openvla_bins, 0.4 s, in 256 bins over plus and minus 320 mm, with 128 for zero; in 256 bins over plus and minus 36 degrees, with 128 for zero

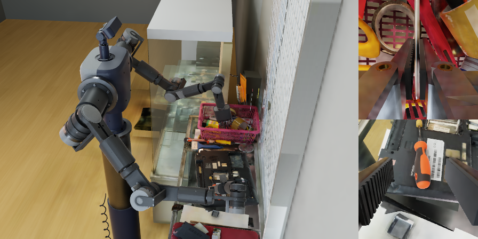R 179 306 1637, -9 19 98, 98 -13 12, 51. L 280 62 2144, 25 66 71, 97 -17 -19, 5. Camera 1308, 0 -83 -56

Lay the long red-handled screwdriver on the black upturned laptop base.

128 128 128 128 128 128 178 129 121 124 110 126 128 0
